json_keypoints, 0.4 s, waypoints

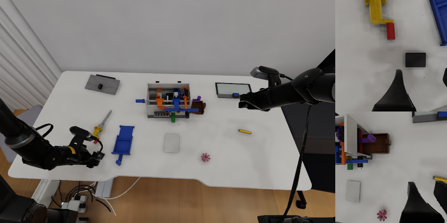R 369 -271 205, 38 26 -89, 4 -97 -26, 29. L 218 300 54, 32 -11 -94, -34 -94 0, 58. Camera 22 -2 684, 54 2 -84, 3 -100 0
{"right": {"points": [323.7, -301.5, 311.7, 368.2, -247.1, 211.3, 370.3, -294.6, 198.6]}, "left": {"points": [179.6, 313.6, 166.5, 205.1, 263.5, 53.6, 231.4, 336.7, 53.8]}}

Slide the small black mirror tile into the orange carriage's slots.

{"right": {"points": [323.7, -301.4, 311.7, 368.2, -247.6, 211.2, 370.2, -294.0, 198.7]}, "left": {"points": [180.6, 311.6, 158.8, 207.5, 265.2, 46.0, 231.3, 330.6, 46.2]}}
